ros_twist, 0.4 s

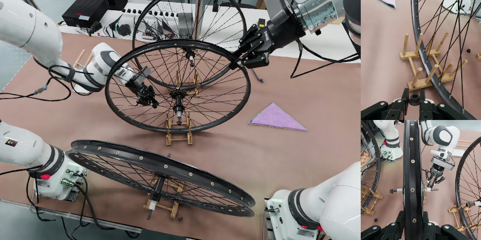R 313 -154 491, -4 65 -76, 99 15 8, 30. L 357 145 128, -27 -67 -69, -96 15 22, 19. Camera -105 -63 839, 48 8 -87, 16 -99 0

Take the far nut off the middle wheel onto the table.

right_twist: {linear: {x: 0.000, y: 0.000, z: 0.000}, angular: {x: 0.00, y: 0.00, z: 0.00}}
right_gripper: {position: 0.000}
left_twist: {linear: {x: -0.013, y: -0.037, z: -0.123}, angular: {x: -0.22, y: -0.23, z: -0.30}}
left_gripper: {position: 0.000}
